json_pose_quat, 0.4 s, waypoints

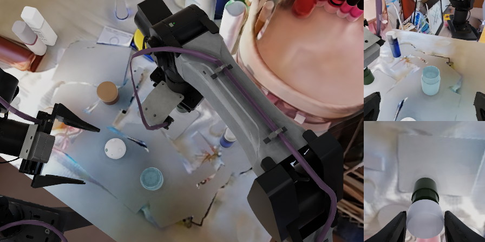R 325 26 80, 0 0 -100, 41 91 -1, 36. L 155 158 156, 3 -95 -31, -100 -3 -2, 87. Camera 112 -25 704, 25 6 -97, 23 -97 0
{"right": {"position": [0.325, 0.026, 0.080], "rotation": [0.002, -0.211, -0.977, 0.003], "gripper": 0.036}, "left": {"position": [0.155, 0.158, 0.156], "rotation": [0.404, 0.574, -0.569, 0.429], "gripper": 0.087}}

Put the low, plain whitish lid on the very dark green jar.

{"right": {"position": [0.321, 0.029, 0.075], "rotation": [-0.002, -0.207, -0.978, -0.002], "gripper": 0.000}, "left": {"position": [0.149, 0.156, 0.165], "rotation": [0.430, 0.580, -0.546, 0.424], "gripper": 0.088}}
